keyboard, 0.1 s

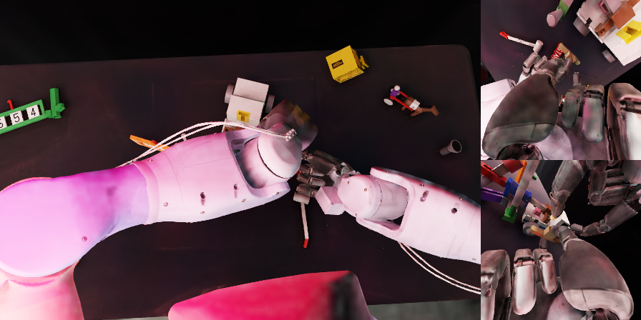R 96 866 198, -93 8 36, -6 -100 7, 22, tips -50 -73 198, -47 -104 198, -28 -75 101, -8 -76 93, 11 -84 84. L 93 818 201, -11 99 3, 37 2 93, 33, tips -49 74 196, -47 116 195, -28 79 97, -7 80 91, 12 87 82. Camera 946, 0 98 20, 100 0 0

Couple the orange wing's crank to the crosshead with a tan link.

R> x22 L> f1 z3
